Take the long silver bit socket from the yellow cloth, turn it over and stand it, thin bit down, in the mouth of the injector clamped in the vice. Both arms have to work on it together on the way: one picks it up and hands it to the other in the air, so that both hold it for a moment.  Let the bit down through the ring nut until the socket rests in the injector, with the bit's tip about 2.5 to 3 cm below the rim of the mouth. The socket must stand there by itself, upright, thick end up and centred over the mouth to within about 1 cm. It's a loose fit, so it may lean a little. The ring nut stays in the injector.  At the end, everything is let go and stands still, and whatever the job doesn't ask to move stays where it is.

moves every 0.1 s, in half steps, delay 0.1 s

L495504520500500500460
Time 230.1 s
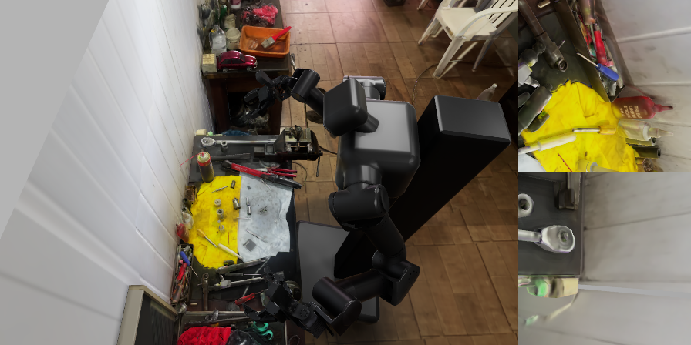C558 R479773511419559497496500600103e598762483 L491773311433557547557498582103e605754323

L489508537500498500460
L481516567501498503462
L475520591501498503479e523490512
L470524617502496501493e523488506
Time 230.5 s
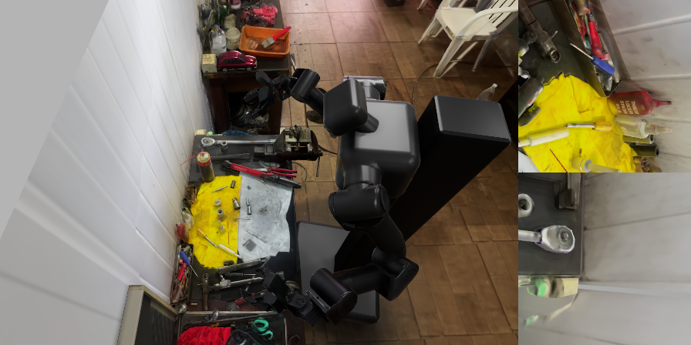C558 R479773511419559497496500600103e598762483 L486775323430555546555499584062e606754327

L475532627501498498500
L472528636502500501500
L469526637503498503500e493508508
L461526637503498503500e479512499
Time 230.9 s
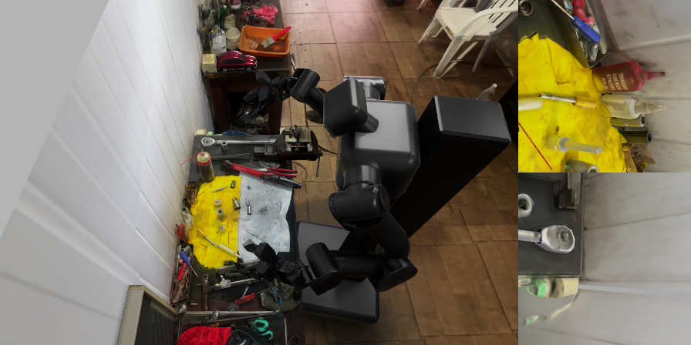C558 R479773511419559497496500600103e598762483 L479782348428555542551500586061e607755330

L463536631502500501500
L453534611
L451534591502500501500e442528501
L455528556e448518484
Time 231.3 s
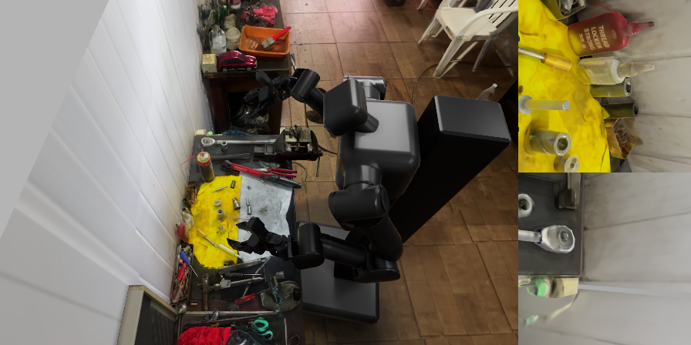C558 R479773511419559497496500600103e598762483 L471790370427555541549500587061e600759331

L467520535
L479510512
L492500506
L496498501
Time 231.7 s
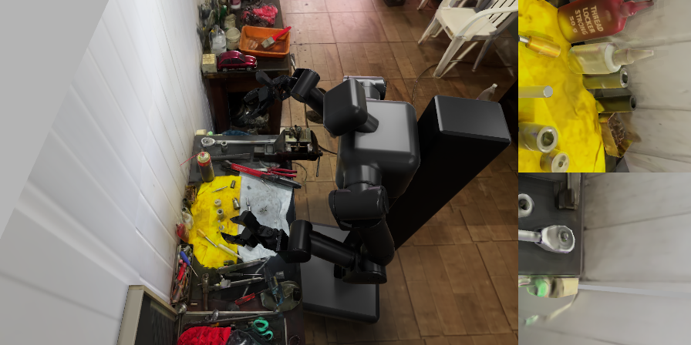C558 R479773511419559497496500600103e598762483 L467792374428555542550500586061e594761330

hold
Le500498489
Le500498489
hold
hold
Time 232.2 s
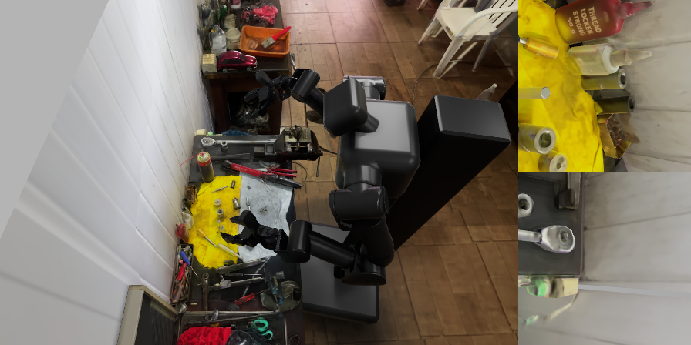C558 R479773511419559497496500600103e598762483 L466792374428555542550500586061e594761329

hold
hold
L487508512502498501489
L476516526500498500489
L465522534500500500478e456510491
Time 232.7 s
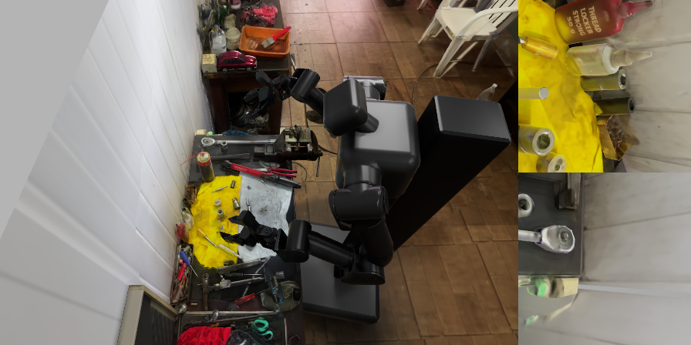C558 R479773511419559497496500600103e598762483 L464794376427555541549500587053e591762330

L458524536502502501483e448510484
L463522521499502502489
L474514514
L487506506499500502463
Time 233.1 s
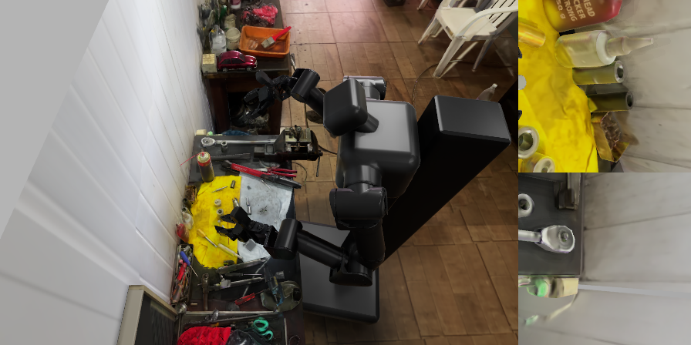C558 R479773511419559497496500600103e598762483 L458799382428555542550500587037e584764329

L495500502500500500463e490498486
L498500499500500500475e492498487
L499500497497500501490
L501500498498500499490
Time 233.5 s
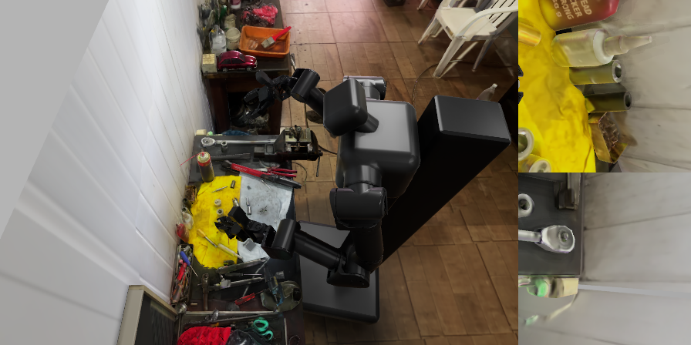C558 R479773511419559497496500600103e598762483 L457799382427554542550500587011e583764328

L500500500500500500490
hold
hold
hold
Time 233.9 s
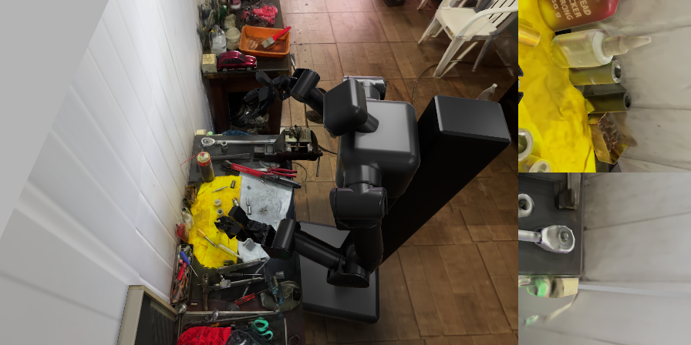C558 R479773511419559497496500600103e598762482 L457799382427554542550500587011e583764328

hold
R498500487494500504460 L501474498
R496498475487502508460 L501446498
R497498454476502513461 L494402500504498501490
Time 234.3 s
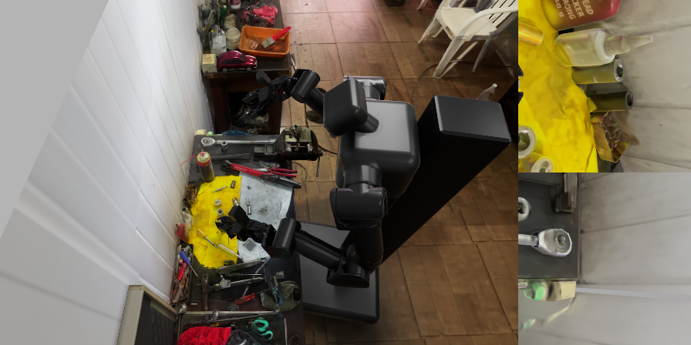C558 R479773508417556494496505600082e598763478 L458795382428556542550500587011e581764328

R493494440470502519478 L492378504508498501490e454508503
R493496421459500520493 L492384512528494499490e469510529
R495494411453498520500e520506435 L492408506544488496490
R496490408450498516500e541498472 L499434508551486488490
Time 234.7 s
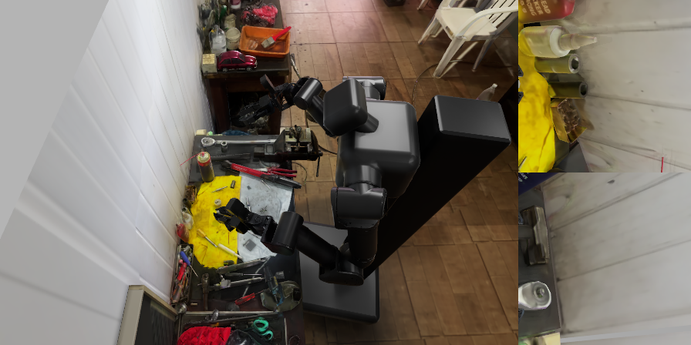C558 R476770491410539479492532594060e600766465 L458776383429551548546482587011e576766333

R504500417452498511500 L505440517551488486490
R509496412451494506500 L505442523554488485490e492504529
R511492407451492502500 L504452514550486484490
R516486410450492497500 L507462515550486479490
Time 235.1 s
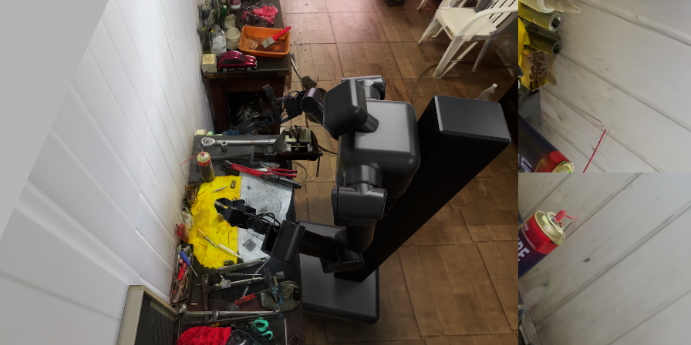C558 R477766472409522464485563576060e607765462 L460765389430538560537447576011e577767343

R520484407449492495500e534492501 L512468519551488475490
R526480412451492489500e534492501 L516478522548490477490
R532480414453490484500 L516480527546490476490e539494486
R535474419454492480500 L521486537547492474490e543492485
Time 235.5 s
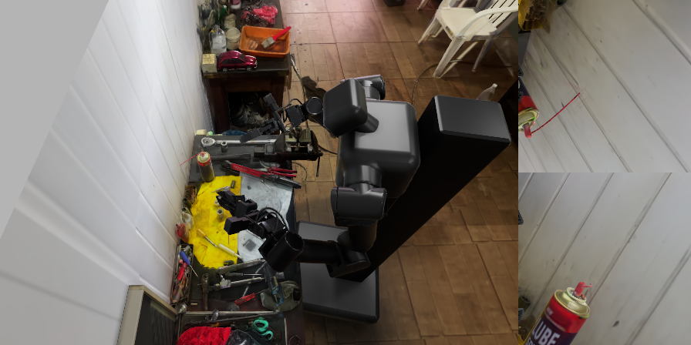C558 R481760455412512453485585550060e612764461 L463757393430527566522420556011e580766342

R536468421452494479500e541488493 L524492540545494473490
R533472423455496476500e546486495 L526492541544494471490
R529476421459496473500 L524486540544492471490e545488492
R515476420464498477500 L524490536538492475490e542486489
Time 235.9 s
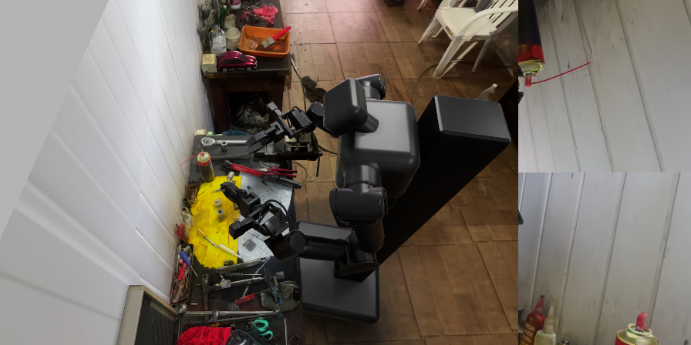C558 R487753439416509447499598518060e618762459 L466753400430517569502403526011e589765342

R502478427469500479500e523490489 L526494534531494479490
R493484440478500484500e509496505 L519494526524496485490
R486494455488498492500 L512492519518498489490e513494486
R490498475495498496500 L506494508508498494490e503496480
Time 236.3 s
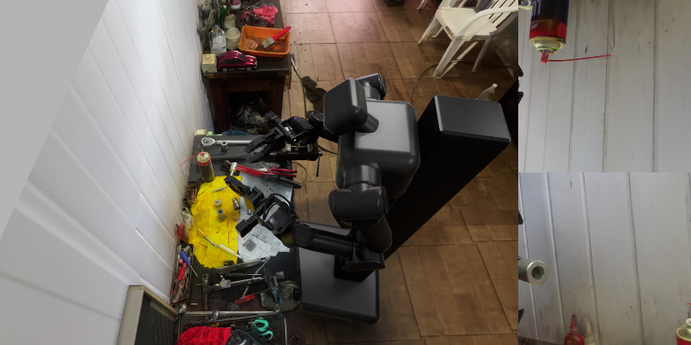C558 R487750426417510445513599498060e621761456 L470752405428513568486401504011e595763341

R494498494e497502508 L506494508
Re501500509 L501494504
L499496502
L499496502
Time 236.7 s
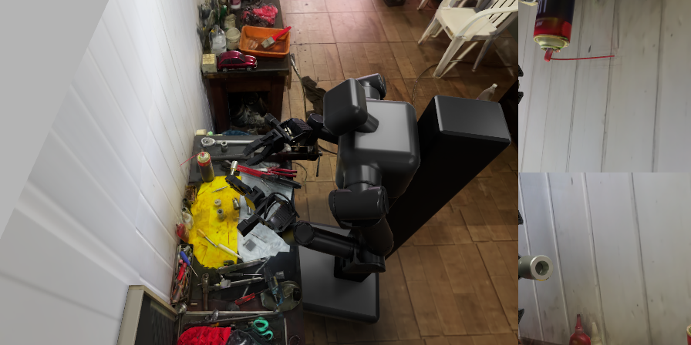C558 R486750425417510445514599497060e621761457 L470752406429513569486401503011e596762340

L499496502
L499494502
L500496500
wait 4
R485504488500504500487
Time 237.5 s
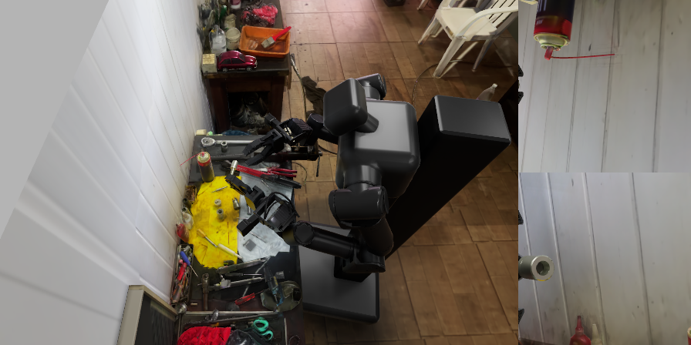C558 R486750425417510445514599497060e620762456 L470751406429512569486401503011e595762339

R467506478500506500487
R456506468500506500491e472510503 Le492496457
R450508466500506500500e467512510 Le487496445
R462506468500504500500 L506502506
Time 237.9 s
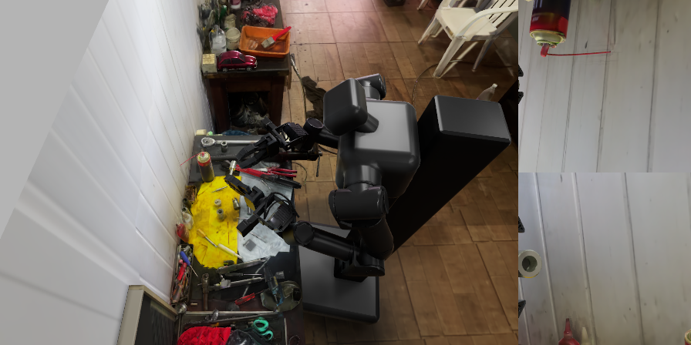C558 R478751420414510450513599497048e616763455 L470751406428512569486401503011e595762335

R474504478
R487502489500502500460e490504518 Le488496460
R494504498501502498460e497502522 Le489494458
R501504496503498499462
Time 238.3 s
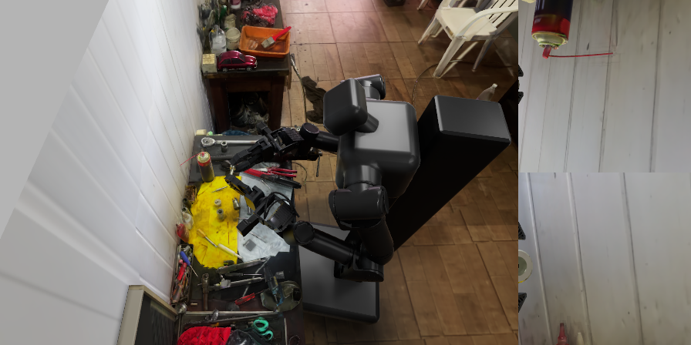C558 R474751417413510451513599497023e613764456 L470751407429512569486401504011e594762332

R500502500500500500478
R500502500500500500478
R500504500501500498478
hold
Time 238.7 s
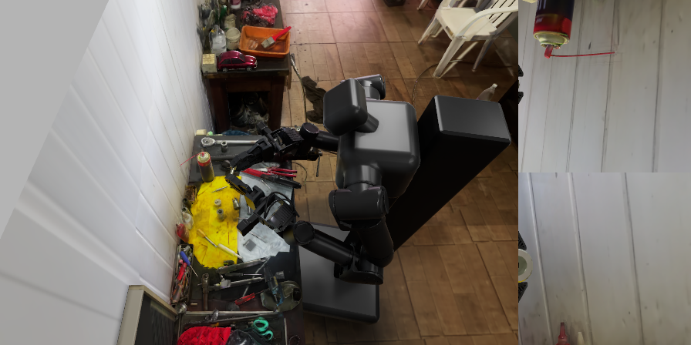C558 R474751417413510451513599497023e613764457 L470751407428512569486401503011e593761330

hold
hold
hold
L500500500500500500536
L500500500500500500536
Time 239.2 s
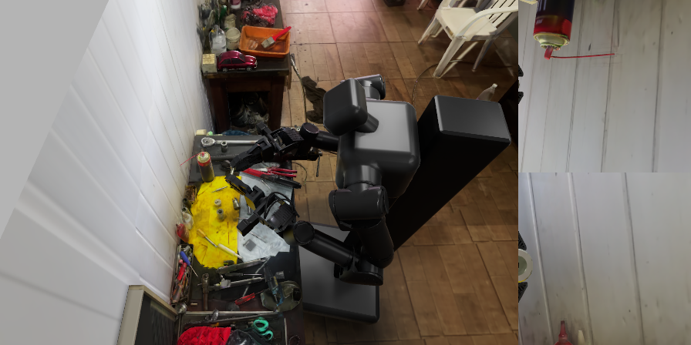C558 R474752417414511451514599497023e613764457 L470751407429512569486401503016e593761329

L500500500500500500530
L499502497500500500512
hold
L499502497
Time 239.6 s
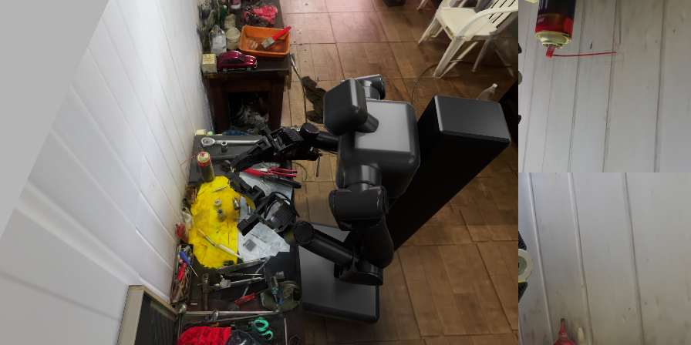C558 R474752417414511451514599498023e613764457 L470751407429512569486401503045e594761329

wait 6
R504496518 L510500489
R511494536501498503490 L522498478
R522494565515494505490e514488606 L540494463e534462431
R532494583525488509490e516474643 L553492451e546446416
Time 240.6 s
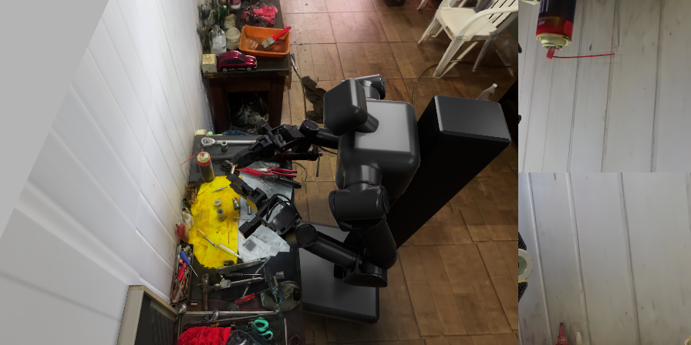C558 R477750423415510449512599499023e614762467 L474750402428511569487401502045e598757324

R540492586537480515490 L559498451
R546492582545476518490 L556500449
R551494579547476518490 L543500462
R557496575545476518490 L531502473
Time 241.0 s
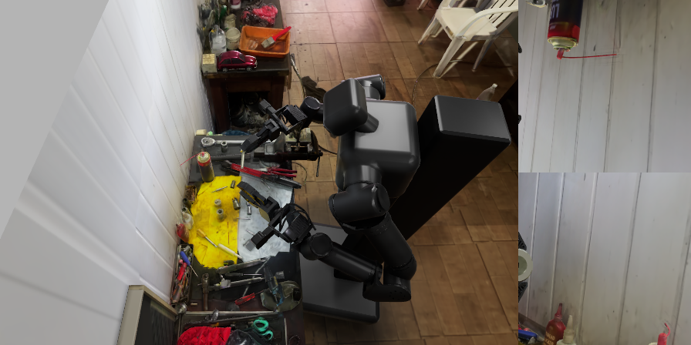C558 R486748439423516438497596528023e617753492 L484749393428512569486401503045e607748313

R563498568545474516490 L517500487e514474477
R564500565545476516490 L508500496e502486482
R567500563545476518490
R570498560545474518490 L501496503
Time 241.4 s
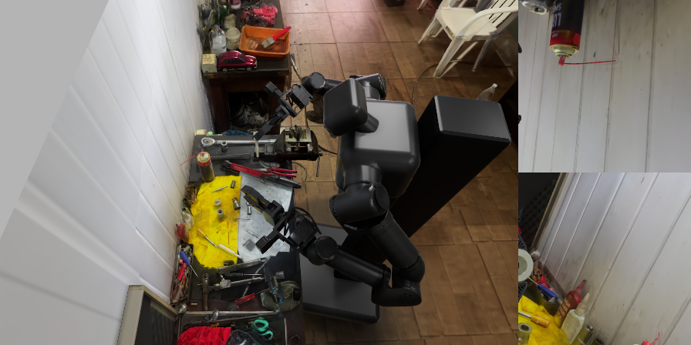C558 R500747451433526430477581553023e622740507 L486749391429513569486401504045e610744310

R570496560545476516490 L501496503
R568494560545476518490
R568494560545476518490
R566494559545478518490
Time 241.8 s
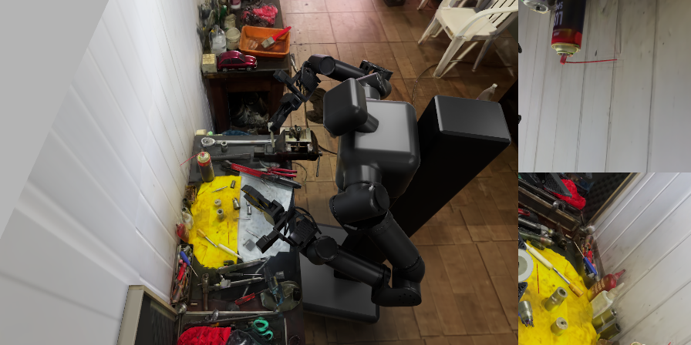C558 R515746463443541429455557569023e628733510 L486749391429512569486401503045e610744310

R567496557544476520490
R570500554543474517490
R571508552543476517490
R570518554542476514490
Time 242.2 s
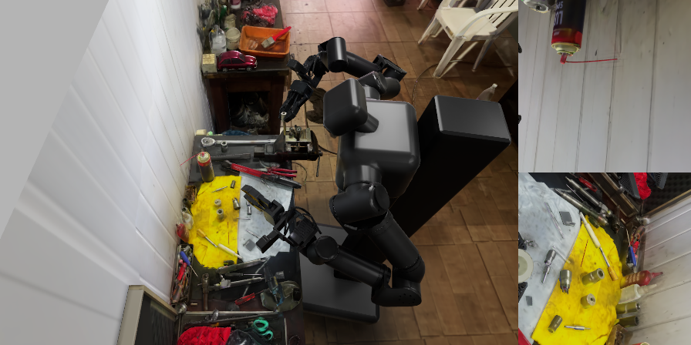C558 R528746475449555434435525572023e639726505 L486749391429512569486401503045e610744310

R566526548535478510490
R558530548530482511490
R541530540521488507490
R530528529514494503490
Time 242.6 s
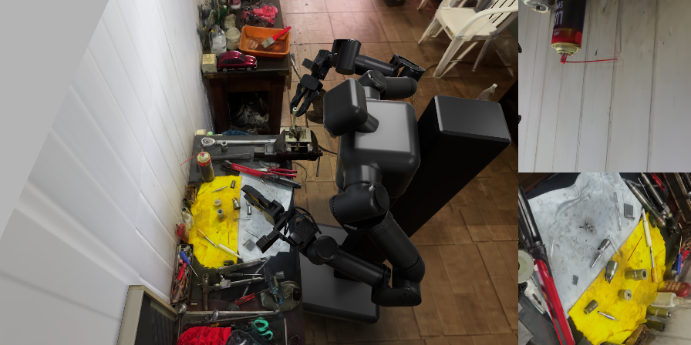C558 R540751484452565441424503565023e650720498 L486749391429512569486401503045e610744310

R516516516508498503490
R505506504
hold
hold
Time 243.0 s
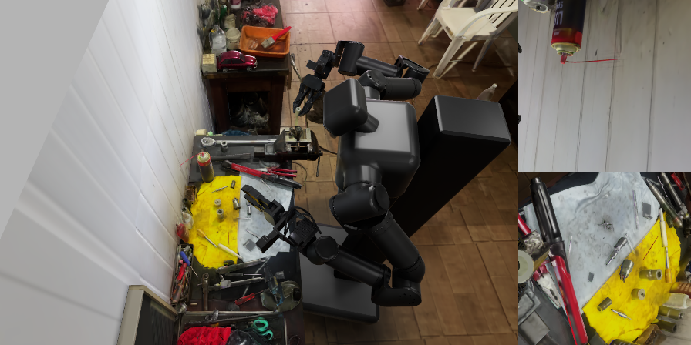C558 R542752486452566442423501564023e653719495 L486749391429512569486401503045e610744310

hold
R504504499
R509508499
R512508496
R512508496
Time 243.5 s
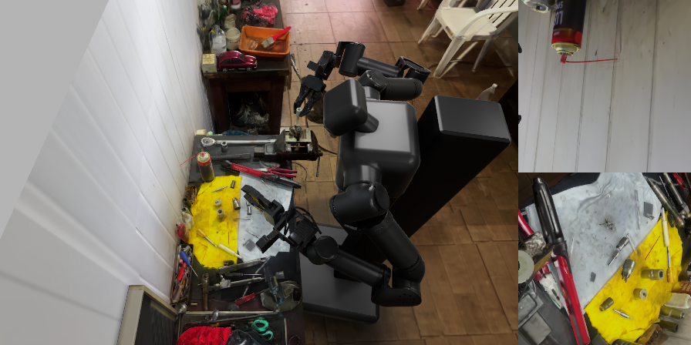C558 R543754486452566443424500564023e654718493 L486749391429512569486401503045e610744310

R512510496
R510508497
R508510496
R505512498
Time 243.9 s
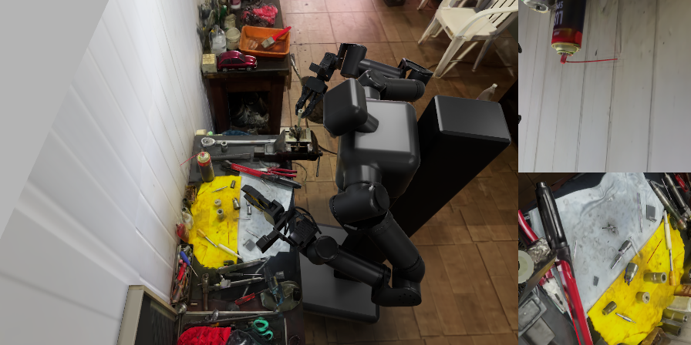C558 R545755485452567443423500564023e655718491 L486749391429512569486401503045e610744310

R503514497
R500514500
R498512499
R498510499
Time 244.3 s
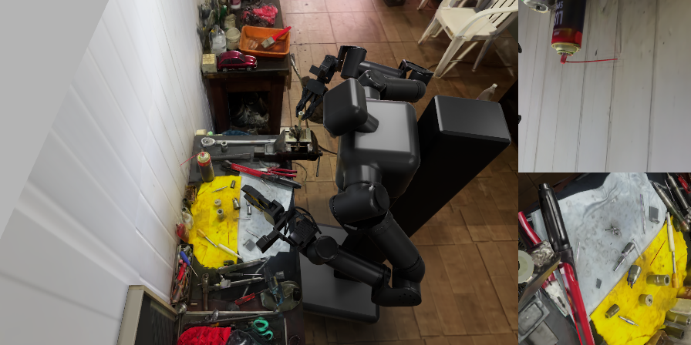C558 R545758485452566443423500564023e656718490 L486749391429512569486401503045e610744310

R500508500
R500508500
R500512500
R499514502
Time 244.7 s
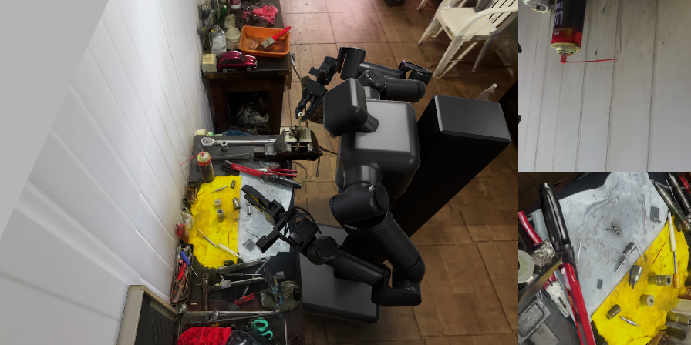C558 R545760484452567443423500564023e656718490 L486749391429512569486401503045e610744310

R499514502
R501516503
R501512503
R499510502
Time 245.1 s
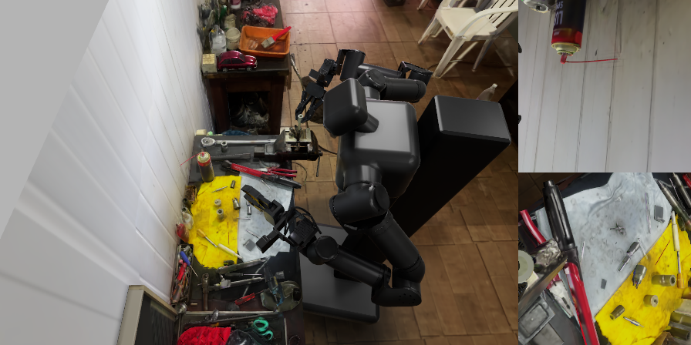C558 R545762484452566442423500564023e656718490 L486749391429512569486401503045e610744310

R499512502
R500512500
R500512500
R499510502
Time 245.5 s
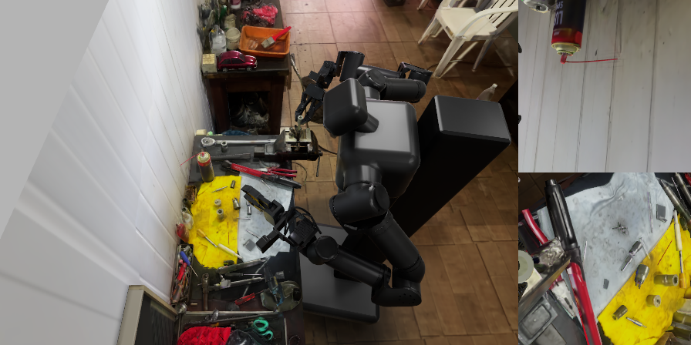C558 R545764484452566443423500564023e656719490 L486749391429512569486401503045e610744310

R501510503
R501510503
R500500500500500500490
hold
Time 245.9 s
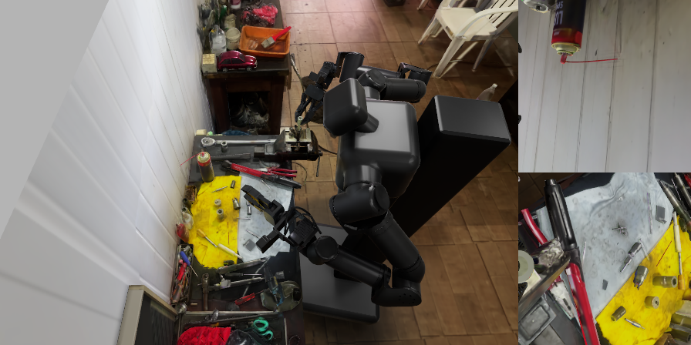C558 R545764484452566442423500564023e656719490 L486749391429512569486401503045e610744310

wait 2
R500500500500500500527
R500500500500500500527
R500500500500500500524
R500500500500500500510
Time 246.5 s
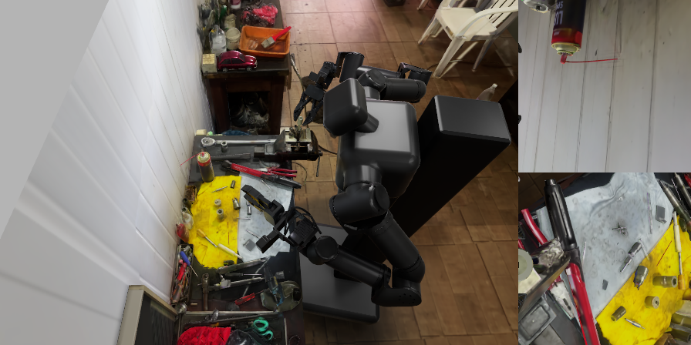C558 R545764484452566442423500564046e656719490 L486749391429512569486401503045e610744310

hold
hold
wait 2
R507490509
R515480518
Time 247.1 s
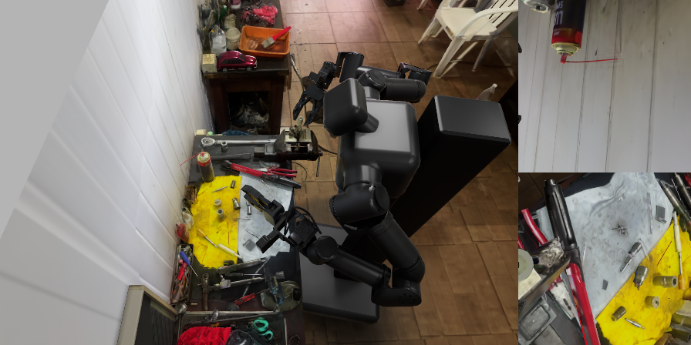C558 R545764484452566442423500563049e656718489 L486749391429512569486401503045e610744310

R526466534
R533454545
R534452550
R534454548
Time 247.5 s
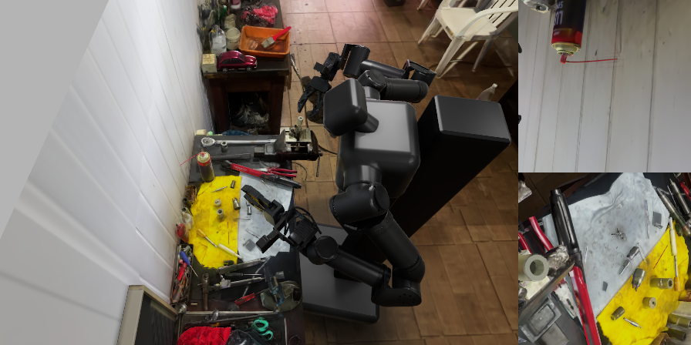C558 R551755491453566441422501563049e657717488 L486749391429512569486401503045e610744310

R527464539
R517476529
R508488513
R502496505
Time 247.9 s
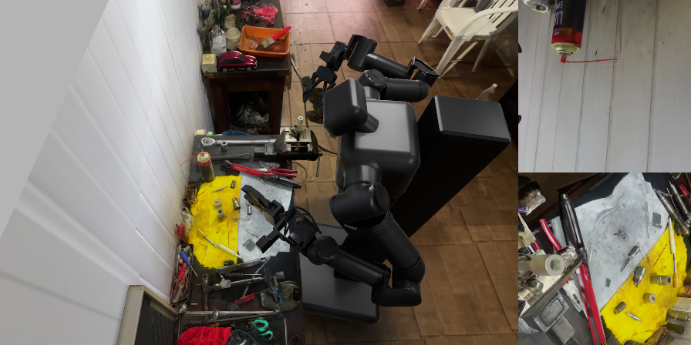C558 R555750497452566442423500564049e658715487 L486749391429512569486401503045e610744310

hold
hold
hold
hold
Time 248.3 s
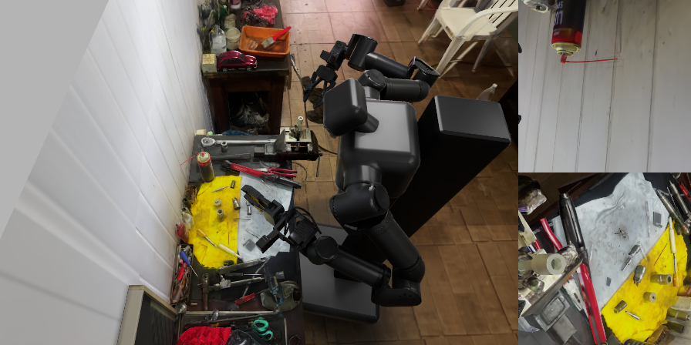C558 R555750497452566442423500564049e658715487 L486749391429512569486401503045e610744310

hold
hold
hold
hold
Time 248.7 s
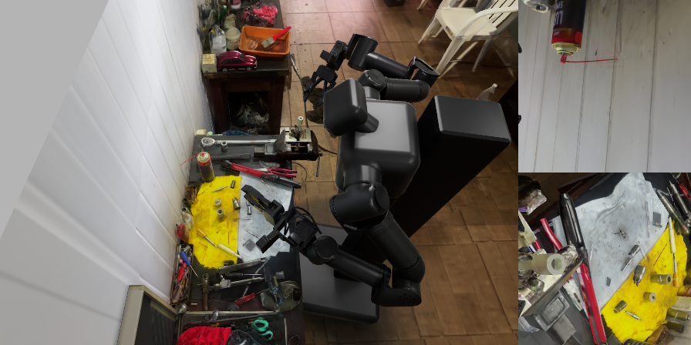C558 R555750497452566442423500564049e658715487 L486749391429512569486401503045e610744310

hold
hold
hold
hold
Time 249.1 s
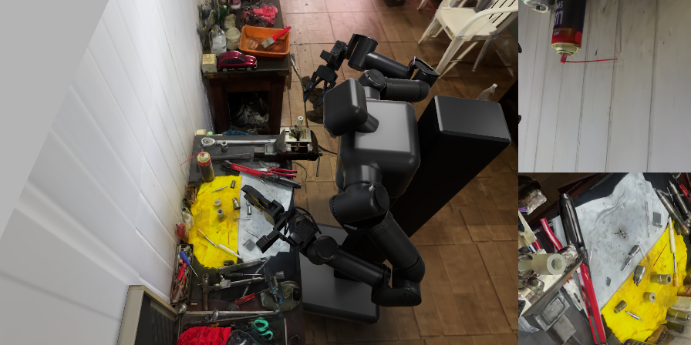C558 R555750497452566442423500564049e658715487 L486749391429512569486401503045e610744310

done
